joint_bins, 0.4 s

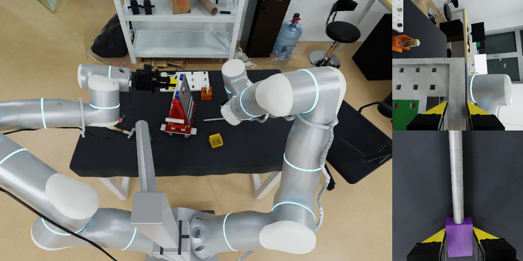R joints 58 -55 -55 123 -29 53 -58, 600 -306 18, 4 -28 -96, 99 11 1, 26. L joints 29 -31 -41 132 -44 76 37, 583 50 275, 17 -95 -25, -4 -26 96, 19. Camera -115 -42 965, 55 -1 -84, 1 -100 2

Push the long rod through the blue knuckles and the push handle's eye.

144 144 123 126 130 106 122 0 128 128 128 128 128 128 128 0
